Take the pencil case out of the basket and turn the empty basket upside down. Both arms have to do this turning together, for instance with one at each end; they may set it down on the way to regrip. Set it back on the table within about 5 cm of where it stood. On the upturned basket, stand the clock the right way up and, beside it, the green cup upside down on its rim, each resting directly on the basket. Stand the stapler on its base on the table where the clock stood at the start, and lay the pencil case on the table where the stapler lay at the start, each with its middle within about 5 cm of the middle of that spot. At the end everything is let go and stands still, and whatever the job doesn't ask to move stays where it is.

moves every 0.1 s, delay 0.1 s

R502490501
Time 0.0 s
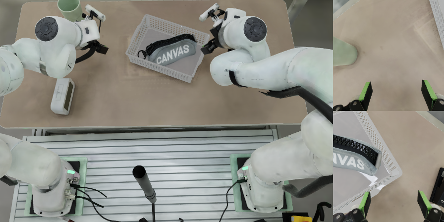C570 R543747416479585548577484561082e592635295 L429750415516588545586510450083e388636294

R503480502499501500500
R514482509493506499500
R523493516488510498500
R533503528483514497500
R536504533480517497500
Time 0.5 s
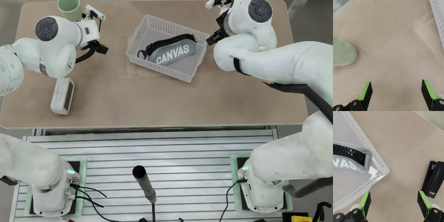C570 R551742421486591540584490554082e592635296 L429750415516588545586510450083e388636294

R540506534480516497500
R539508534482515497500
R537514530483514497500
R536515530484513497500
R527511524488509498500
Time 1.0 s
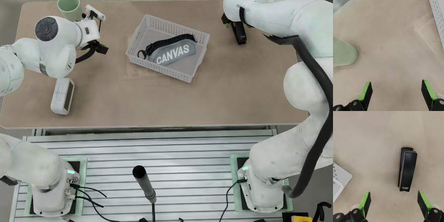C570 R571748437498600509596499529082e589639320 L429750415516588545586510450083e388636294

R517508516492506499500
R504502505497502500500
hold
hold
hold
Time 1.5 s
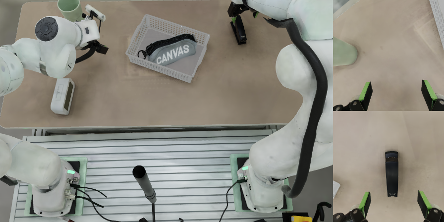C570 R577751443500600500598500522082e588643332 L429750415516588545586510450083e388636294

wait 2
R499513500
R498527501
R499533501500500500485
R499526502500500500485
R499517501500500500479
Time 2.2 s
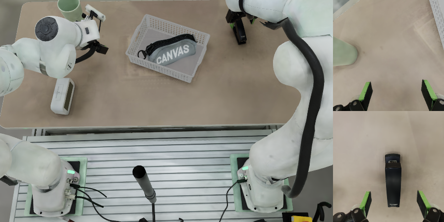C570 R577761443500600500598500522076e587645335 L429750415516588545586510450083e388636294

R499517501500500500487
R500520501500500500490
R500520501500500500495
R500510501
R499503501
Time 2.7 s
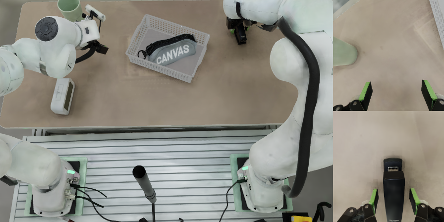C570 R577769443500600500598500522057e587647339 L429750415516588545586510450083e388636294

R499498501
hold
hold
R500500500500500500460
R500500500500500500460
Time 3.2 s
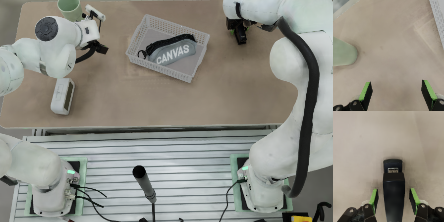C570 R577770443500600500598500522056e587647339 L429750415516588545586510450083e388636294

R500500500500500500460
R500500500500500500460
R500500500500500500462
R500500500500500500470
R500492500500500500470
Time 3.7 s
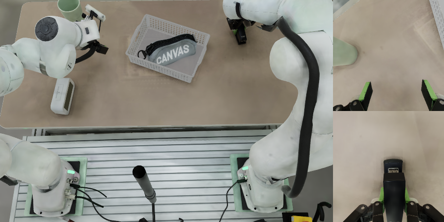C570 R577770443500600500598500522030e587647339 L429750415516588545586510450083e388636294

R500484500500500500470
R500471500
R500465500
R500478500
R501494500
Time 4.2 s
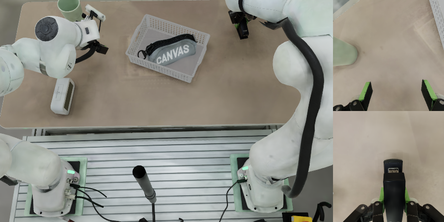C570 R577758443499600500598501522029e587645335 L429750415516588545586510450083e388636294

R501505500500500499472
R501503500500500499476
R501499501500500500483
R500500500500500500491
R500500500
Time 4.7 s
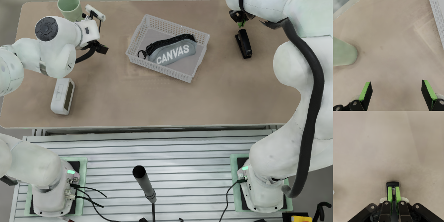C570 R577758443500600500598500522002e587645334 L429750415516588545586510450083e388636294

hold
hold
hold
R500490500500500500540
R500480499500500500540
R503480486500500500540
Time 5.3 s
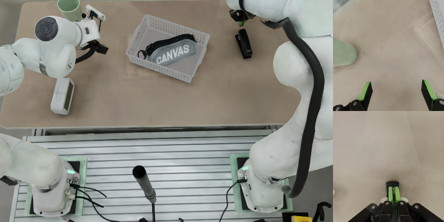C570 R577756443500600500598500522006e588644333 L429750415516588545586510450083e388636294

R505489474500500500540
R508497464500499500540
R508496463500499500540
R507496470500499500540
R505499478501499499540
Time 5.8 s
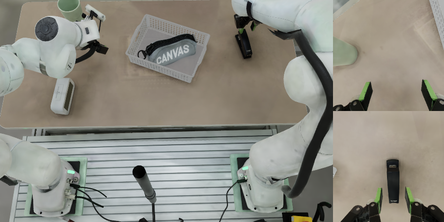C570 R580751429499600500597501522046e590639321 L429750415516588545586510450083e388636294

R502501491501500499532
R501501496500500500524
R500500500500500500516
R500500500500500500508
hold
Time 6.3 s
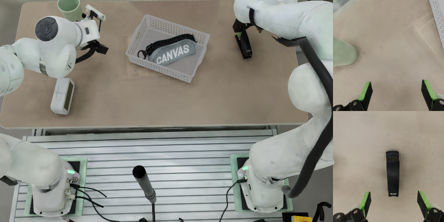C570 R581751425500600500597500523082e590638316 L429750415516588545586510450083e388636294

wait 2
R500514501
R500527502
R500533502500499500486
R500525502500499500486
R499517501500500500478
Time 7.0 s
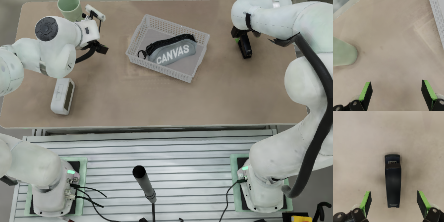C570 R581761426500600500597500523076e590639321 L429750415516588545586510450083e388636294

R499518500500500500488
R499520500500500500489
R499519500500500501495
R499509501
R500502501
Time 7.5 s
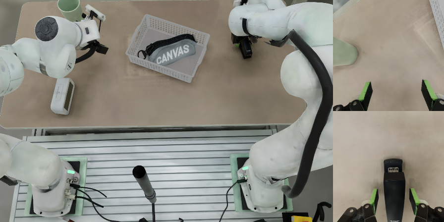C570 R581770425500600500597500523057e589641326 L429750415516588545586510450083e388636294

hold
hold
hold
hold
R500500499500500500460
R500500500500500500460
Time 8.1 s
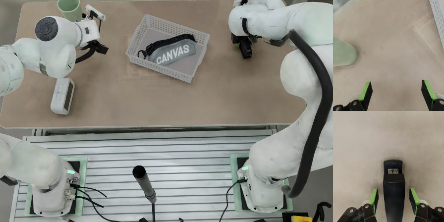C570 R581770426500600500597500523056e589641326 L429750415516588545586510450083e388636294

R500500500500500500460
R500500500501500500460
R500500500500500500463
R500500500500500500470
R500492500500500500470
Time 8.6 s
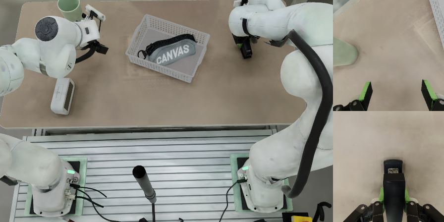C570 R581770425500600500597500523030e589640325 L429750415516588545586510450083e388636294

R500484501500500500470
R500471500
R500465500
R501478499
R501494500
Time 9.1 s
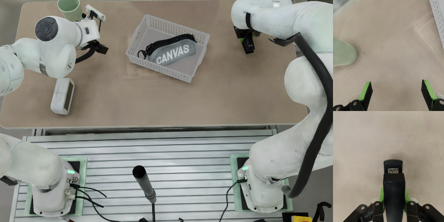C570 R580758426499600500597501523030e590639321 L429750415516588545586510450083e388636294

R501505500
R501502502
R501498501
hold
hold
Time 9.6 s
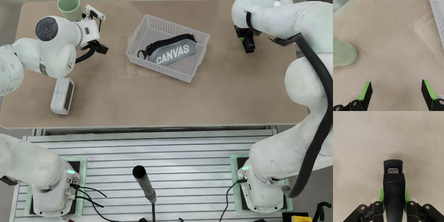C570 R581758426499600500597501523030e590639320 L429750415516588545586510450083e388636294

hold
hold
R493496494500497499490
R486492488500495499490
R473483478500491500490
R467479472500488501490
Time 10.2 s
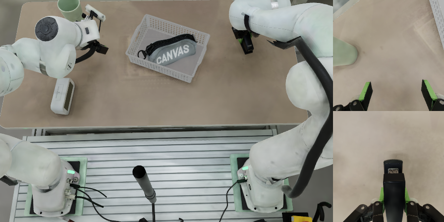C570 R577756422501600500596500529030e590638316 L429750415516588545586510450083e388636294

R459476465500485500490
R454476461500484500490
R452478459500483500490
R453480460500483501490
R453484459500483501490
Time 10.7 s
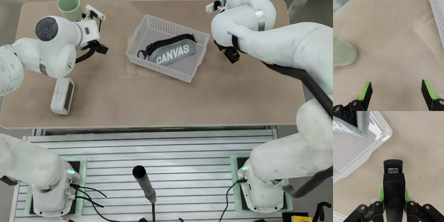C570 R554744403501600500583499556030e591635298 L429750415516588545586510450083e388636294

R451486459500483501490
R450490458500482500490
R450493459500482500490
R450498459499482500490
R450500459499481501490
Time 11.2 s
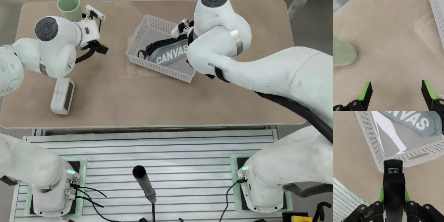C570 R528738381501600501559499580030e593636287 L429750415516588545586510450083e388636294

R450505460500481501490
R450508461500481501490
R459524468500485500490
R469536477499490500490
R484548491500496501490
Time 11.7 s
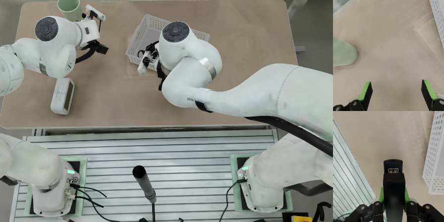C570 R505744360501600500531499595030e590636288 L429750415516588545586510450083e388636294

R493550498
R499541502
R498530502
R497518502
R499514501
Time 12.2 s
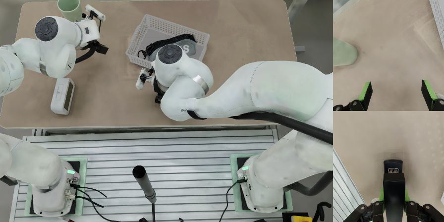C570 R502765358500600500529500596030e583636298 L429750415516588545586510450083e388636294

R499511500
R499508501
R499505501
R499504501
R499502500
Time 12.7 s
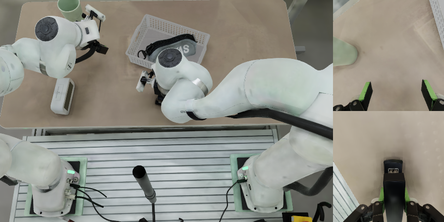C570 R502769358500600500529500596030e581636301 L429750415516588545586510450083e388636294

R499502500
hold
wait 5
R499501500499500500527
R499501500499500500527
R499501500499500500527
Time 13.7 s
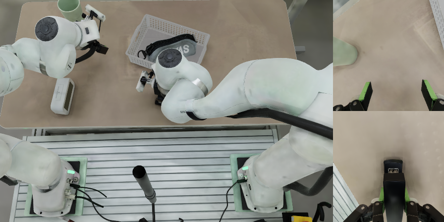C570 R502769359500600500529500596033e581636301 L429750415516588545586510450083e388636294

R500500500500499500521
R500487500500500500522
R501475499500500500514
R501459502500500500522
R501454505500500500515
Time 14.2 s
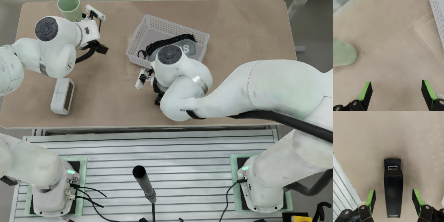C570 R502763359500600501529499596067e582636299 L429750415516588545586510450083e388636294

R502463519499493499515
R502475530499487499506
R503483547499483499500
R503483555499481500500
R503482559499480499500
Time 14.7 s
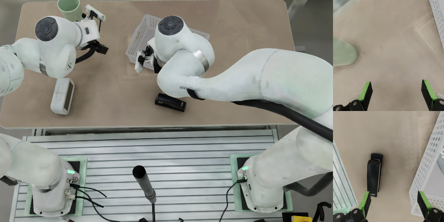C570 R502747374500600501508499600082e584636299 L429750415516588545586510450083e388636294

R503484560499480499500
R501488559500480499500
R501489559500481500500
R502492550499484499500
R501494542499487499500
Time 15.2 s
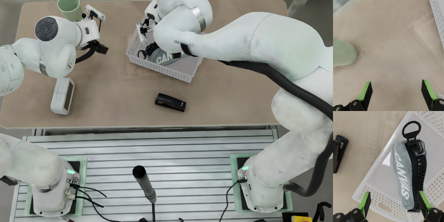C570 R503741405499600501473499596082e578639315 L429750415516588545586510450083e388636294

R501496528500491499500
R501497519500494500500
R501498507500497499500
R500499503
hold
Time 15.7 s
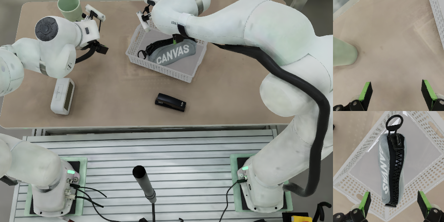C570 R503739416500600501461499592082e574642324 L429750415516588545586510450083e388636294

hold
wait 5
R501512501
R501524501
R501531502
R500528501
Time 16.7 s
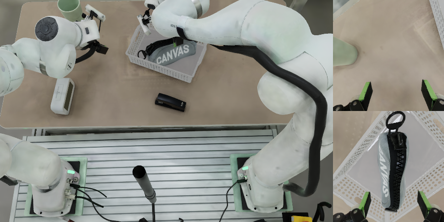C570 R504745417501600500461500592082e573643325 L429750415516588545586510450083e388636294

R500520501
R500517500
R500516500
R500516500
R500516501
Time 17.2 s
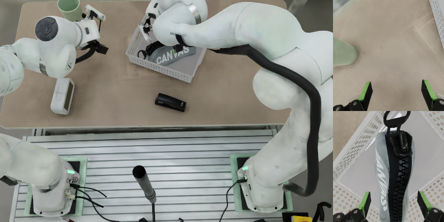C570 R504756417501600500461500592082e572645329 L429750415516588545586510450083e388636294

R500515501
R500508500
R500502500
hold
hold
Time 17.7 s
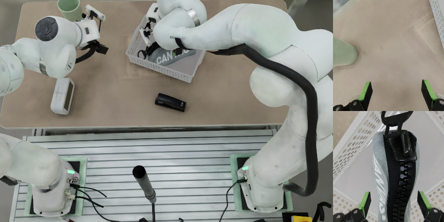C570 R504761417501600500461500592082e571646331 L429750415516588545586510450083e388636294

hold
R500500499500500500460
R500499499500500500460
R500500499500500500460
R500500500500500500460
R500501500500500500460
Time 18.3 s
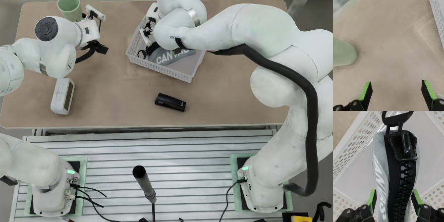C570 R504760417500600501461500592060e571646330 L429750415516588545586510450083e388636294

R500501499499500500460
R500496500500500500460
R500491500500500500460
R500479500
R500469500
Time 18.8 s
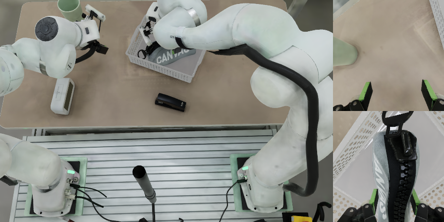C570 R504758417501600501461500592057e571645329 L429750415516588545586510450083e388636294

R499458499
R499454499
R499458500
R499466500
R499484500
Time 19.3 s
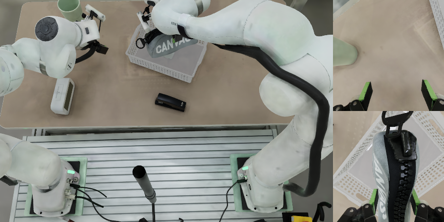C570 R504738417501600501461499592057e574642324 L429750415516588545586510450083e388636294

R499495500
hold
hold
R499498501
R499499500
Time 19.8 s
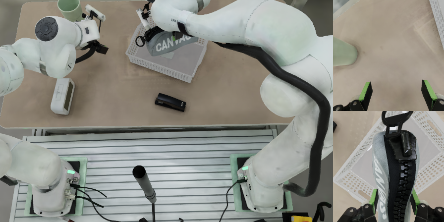C570 R504736417501600500461500592057e575642323 L429750415516588545586510450083e388636294

hold
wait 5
R510497503500505500490
R520495507500509501490
R538492512500515500490
R548492514499520500490
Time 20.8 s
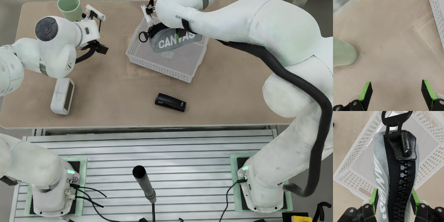C570 R510734419500600501471499596057e577641322 L429750415516588545586510450083e388636294

R557493517499524500490
R560495518500527500490
R562501518500527499490
R560505517500526500490
R560511519500523500490
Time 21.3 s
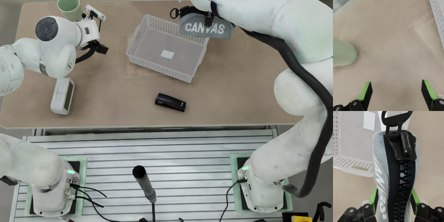C570 R541732429500600500518500598057e583639320 L429750415516588545586510450083e388636294

R560514519500520500490
R557521518500520500490
R555526519500520500490
R545534515500516500490
R533538512500512500490
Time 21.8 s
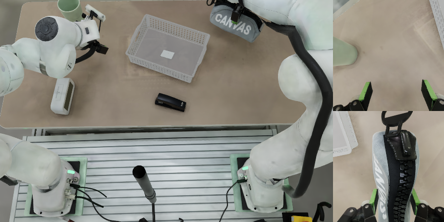C570 R572742439500600500554500584057e587640325 L429750415516588545586510450083e388636294

R515536506500506500490
R507529504
R501519502
R501514501
R500510501
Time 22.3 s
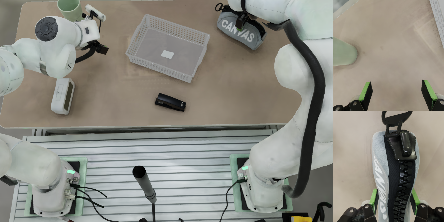C570 R579757441500600500560500580057e587643332 L429750415516588545586510450083e388636294

R500508501
R500505501
R500504501
R500502501
hold
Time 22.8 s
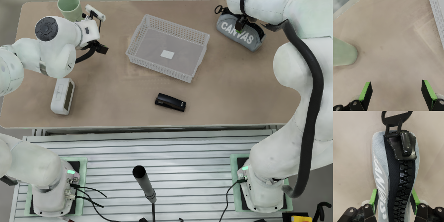C570 R579760441500600500560500580057e587644333 L429750415516588545586510450083e388636294

hold
hold
R500501501500500500525
R500501501500500500525
R500500501500500500525
R500500500500500500520
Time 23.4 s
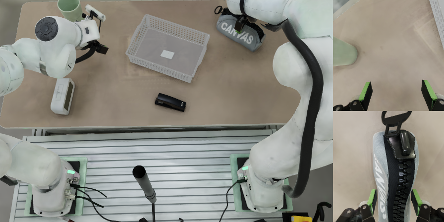C570 R579761442500600500560500580066e587644333 L429750415516588545586510450083e387636294

R500487500500500499512 L503497501500504499500
R500475499 L506494502500509498500
R498459496 L512491503499516496500
R497455493 L515489504499521495500
R492470489503498505500 L518488506499525494500
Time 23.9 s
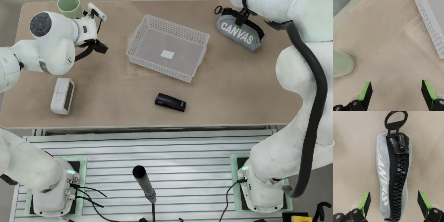C570 R578749441500600500560500580082e588642328 L433747416525587542577508436083e384636296

R488485486506497510500 L519489507499527493500
R480499475510495517500 L520492508498528493500
R473500469513493521500 L519495510499528493500
R469503465514493522500 L519499511499526494500
R471507466513493521500 L520501511499525494500
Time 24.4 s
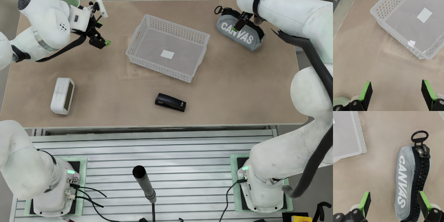C570 R568742431473595514552503585082e592637312 L442743419551583521537501407083e382637306

R469512468511494518500 L522507514499526494500
R469514467509495516500 L525511518499527493500
R465520462509495515500 L526520521499528493500
R462525458511495517500 L524524521500527494500
R468526463510497514500 L518524519499522495500
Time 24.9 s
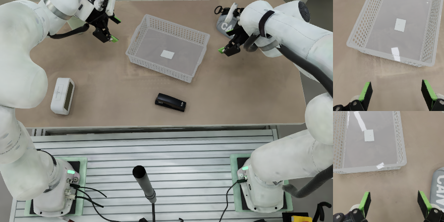C570 R551750412442578524542503591082e595635299 L454750426562578491487499401083e406644324

R474523471508497511500 L515520515499518495500
R483514483505498507500 L510513510500512496500
R490511489503499505500 L506511508500508498500
R496505495 L504503503500504499500
R498501498 L502500501
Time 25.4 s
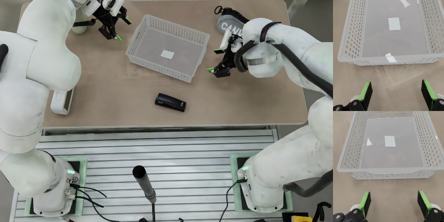C570 R541759400430566529538500593082e596635300 L459759432563574475463500407083e418658340

hold
hold
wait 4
R490507504 L509508496
R481514509 L519516492
R478517512 L522518492
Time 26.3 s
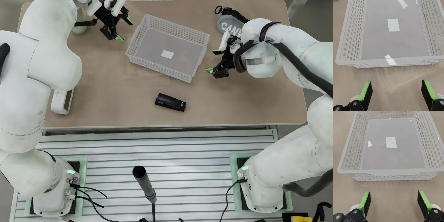C570 R538760400430565529538500593082e595635301 L462761431563573474462499408083e418659341

R483513511 L518513495
R489503507 L510505497
R492501504 L508502498
R492501504 L509501498
R492501505 L509500498
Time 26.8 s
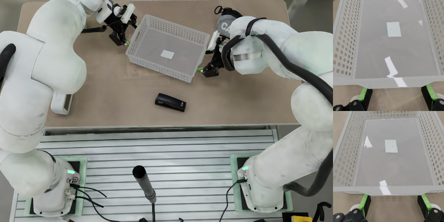C570 R532765404430565529538500593082e589636310 L469766429562574474462500407083e421659340

R492496504 L507497497
R493492502 L507493496
R493488502 L508490496
R493486502 L508489495
R493490501 L508494495
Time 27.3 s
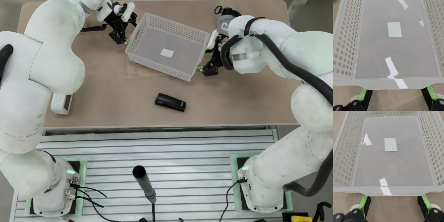C570 R531764405431566529538499593082e589636309 L469763429562574475463500407083e420658340

R493494501 L508497495
R493496501 L509499495
R493496502 L508499496
R493496502 L508499496
R493495502 L508499496
R493495502 L508499496
R493495502 L508499496
R494491503497498505500 L508495494495498499500
R494487505495497508500 L507491492491497499500
R495480507492495512500 L507484491487495498500
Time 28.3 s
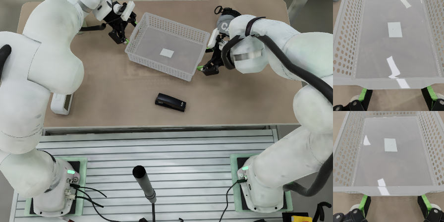C570 R531762404429565526537503593082e590636309 L468762428563573473464496407083e420658339

R495479508490495513500 L507481491485494498500
R494476508487494515500 L507477489482492498500
R495473509486495517500 L508474489480491497500
R495469509484495518500 L509469487478489495500
R495467509482495518500 L509468486477488495500
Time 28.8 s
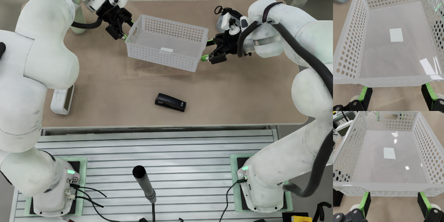C570 R532751407413548507525531592082e591637315 L467751423569561462477468408083e416657341

R494465509479496518500 L509466485475486494500
R494464508478497518500 L509464485474485494500
R494465508476500517500 L510465484472483493500
R493465508475501516500 L510467484472482493500
R493468508473504514500 L511470485471480492500
